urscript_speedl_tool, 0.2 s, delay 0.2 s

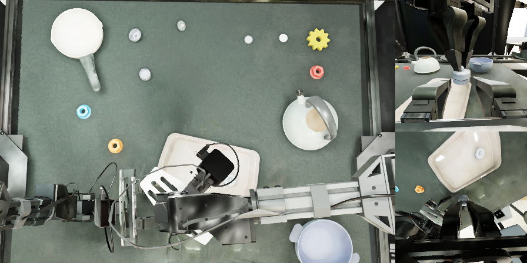R -18 729 -58, 0 100 -1, 73 0 -68, 8. L -24 760 -61, 100 -8 1, 1 0 -100, 32. Camera 856, 3 99 11, 100 -3 0

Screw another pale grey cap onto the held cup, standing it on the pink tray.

speedl(in_tool([0.002, -0.002, 0.000, 0.00, 0.00, 0.00]), a=5) # right
rq_move(255) # right
speedl(in_tool([0.006, -0.003, 0.001, 0.00, 0.00, 0.00]), a=5) # left
rq_move(0) # left
